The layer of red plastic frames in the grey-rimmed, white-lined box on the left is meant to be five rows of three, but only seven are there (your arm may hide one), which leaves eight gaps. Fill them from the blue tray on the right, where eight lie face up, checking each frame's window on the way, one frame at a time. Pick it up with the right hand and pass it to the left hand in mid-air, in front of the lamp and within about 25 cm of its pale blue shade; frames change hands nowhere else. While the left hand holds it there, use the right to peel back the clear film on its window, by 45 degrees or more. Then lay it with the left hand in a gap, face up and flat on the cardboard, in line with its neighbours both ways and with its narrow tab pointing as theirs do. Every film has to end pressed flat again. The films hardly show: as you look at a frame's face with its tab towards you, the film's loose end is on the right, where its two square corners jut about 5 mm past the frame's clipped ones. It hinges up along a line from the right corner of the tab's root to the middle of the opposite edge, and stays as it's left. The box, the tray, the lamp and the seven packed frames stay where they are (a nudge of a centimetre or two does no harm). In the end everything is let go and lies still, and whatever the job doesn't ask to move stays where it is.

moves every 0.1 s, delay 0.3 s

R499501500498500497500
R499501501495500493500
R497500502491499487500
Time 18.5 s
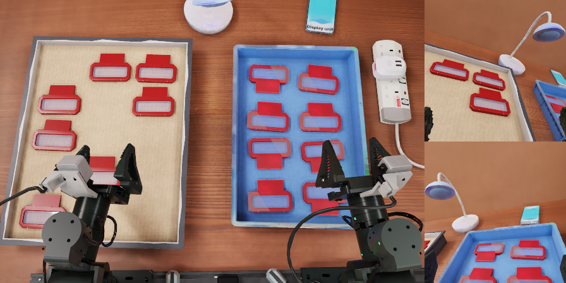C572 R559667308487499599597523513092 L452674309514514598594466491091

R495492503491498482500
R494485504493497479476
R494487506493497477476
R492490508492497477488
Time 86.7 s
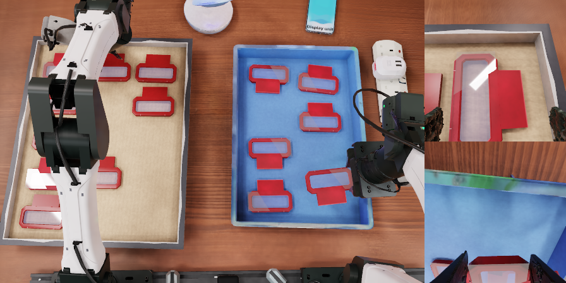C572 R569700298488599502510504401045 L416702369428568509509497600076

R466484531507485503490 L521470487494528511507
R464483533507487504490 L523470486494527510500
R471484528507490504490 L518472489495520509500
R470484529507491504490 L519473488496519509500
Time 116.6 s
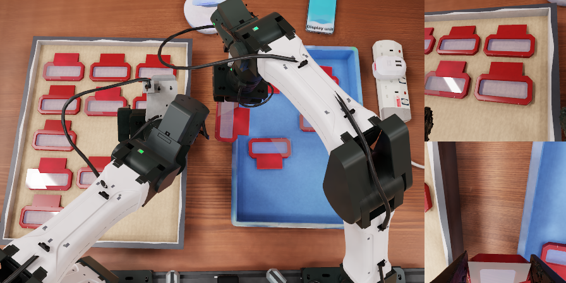C572 R505690340477597505597523498045 L473684330478566572597526506091

R500484514496521506490 L535482497501519502500
R500484514495523507490 L539483497501522503500
R501484512497519506490 L531486498501518502500
R501485510496519506490 L528490500500519503500
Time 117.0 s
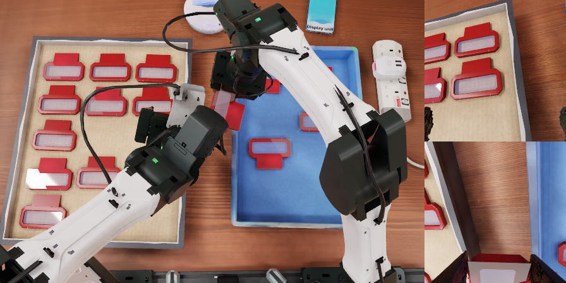C572 R505689343474596505595526482045 L482683327488566574595529490091

R501484510496521506490 L528490503500522503500
R500485510497518506490 L530493508501525503500
R501485509499514505490 L528497511501525503500
R501485509501509504490 L520498508500519503500
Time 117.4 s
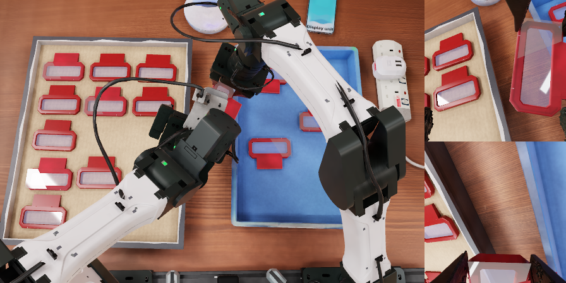C572 R505689345471595504587528460045 L492683325500568573589532469091

R502486508502505502490 L512499510501512502500
R502486507503503502490 L508496513502507500500
R502486507503502502490 L506496515503505499500
R503486507503502502490 L504495514503503498500
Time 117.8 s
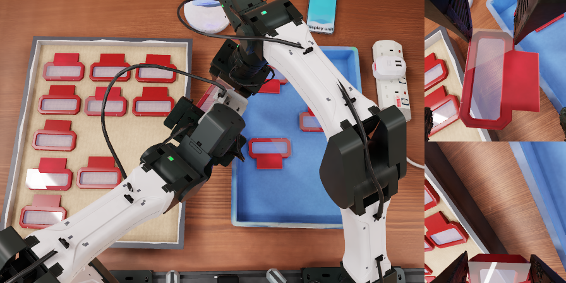C572 R504689345469595503582529451045 L499685326511570570581534453091

R502487507503502501490 L504493513503503498500
R502490503 L503493512503502498500
R501493500 L503493512503502497500
R501496500 L504493513503501497500
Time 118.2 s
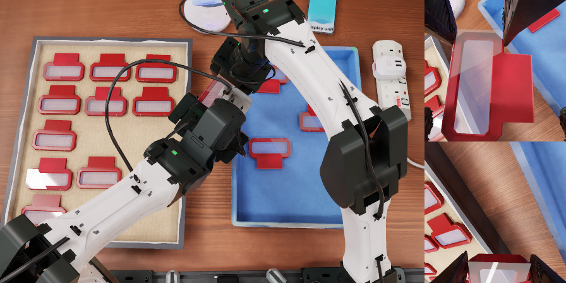C572 R505688346468595505581530450045 L500688329513571569579535449091

R501496500 L503492512503501498500
R501495500 L502491510503501498500
R500496500 L502488508504501497500
R500496500 L502487508504501497500
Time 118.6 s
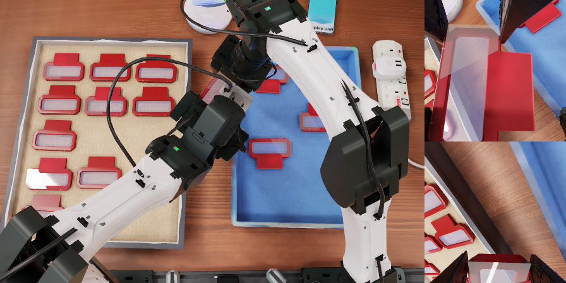C572 R505687347468594505581531449045 L501690331514571569578535448091

R500496500 L501488507504501497500
R500496500 L501488506503501498500
R500496500 L500490505503500498500
R500496500 L501491503
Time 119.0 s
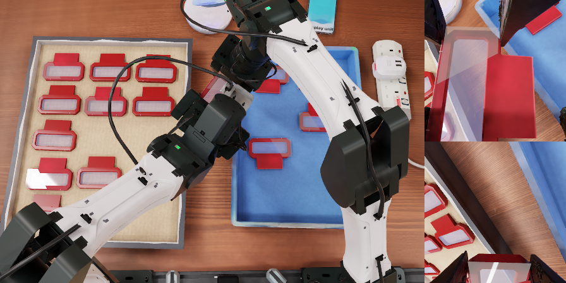C572 R505687347468594505581530449045 L501690331514571569578535448091

R500496500 L500492502
R500496500 L500493501
R500497500 L500493501
L500494501
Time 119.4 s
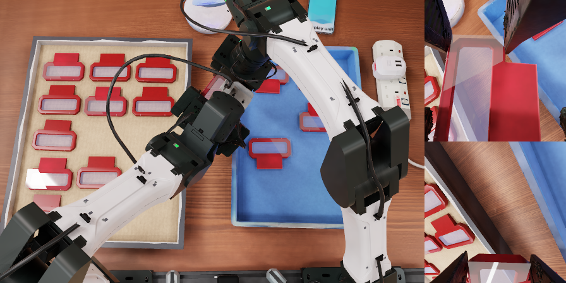C572 R505687347468594505581531449045 L502689333515570570578535449091

L501495501
L500497500
hold
hold
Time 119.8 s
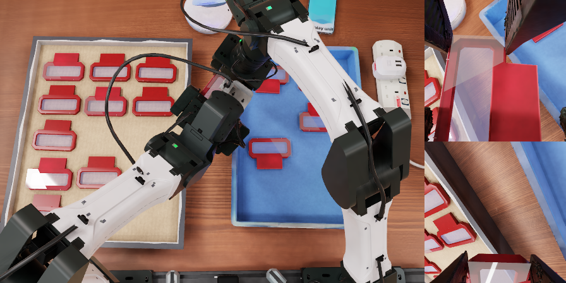C572 R505686347467594506581531450045 L502688333516569571579535449091

hold
hold
L500501500499500500464
L500501500499500500464
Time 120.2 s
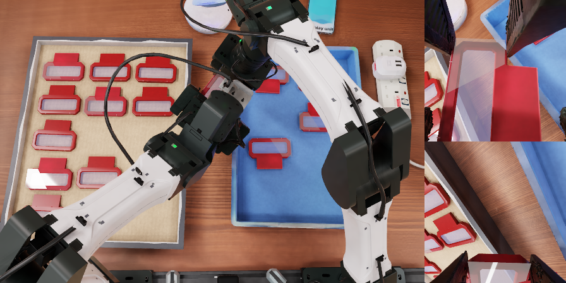C572 R505686347467594506581531450045 L502687333516568571579535449091

L501501499499501500484
L501501499499501500486
L501501499499501500486
L501501499499500500486
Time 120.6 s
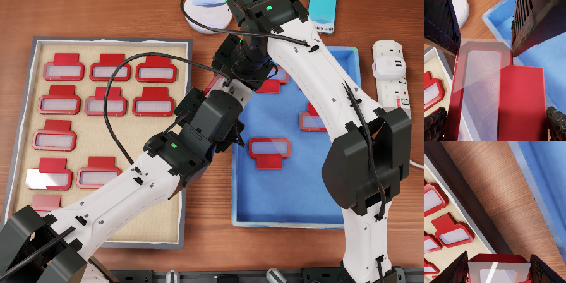C572 R505686347468595506581530450045 L501687333515568572579535450070

R500500503501500501520
R502499504501500500520
R508497509500500500513
R514495514 L500501500500500500490
R517498517500500503500 L499501500496505498490
